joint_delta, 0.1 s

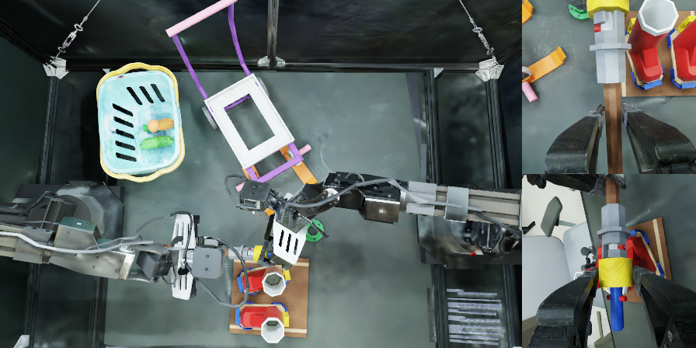R joints -10 6 15 52 49 -13, -57 10 198, -51 53 -68, 70 -20 -68, 31. L joints -14 -15 41 17 29 -27, -59 107 171, 0 -60 -80, -100 1 0, 12. Camera 3 7 866, 15 2 -99, 1 -100 -1

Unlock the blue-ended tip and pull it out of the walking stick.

R510497491459495517469 L499501500502501494488
